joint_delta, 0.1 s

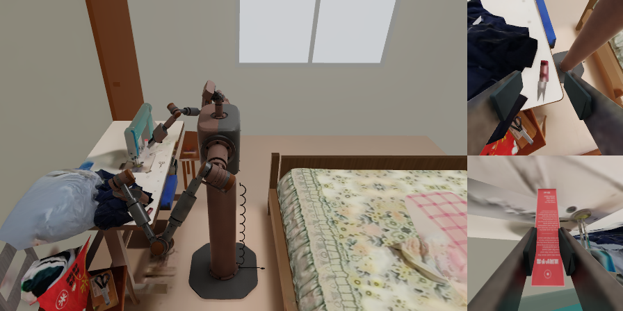R joints 146 -32 -134 -118 57 72 -148, 504 -347 848, 69 24 -68, -32 95 0, 24. L joints -123 -62 116 -119 -80 106 42, 393 258 874, -13 -56 -82, -97 23 0, 50. Camera -89 1465 1930, 1 -84 -54, -100 -1 0

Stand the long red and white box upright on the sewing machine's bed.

R492497507503497499501499 L508502499489507495498499
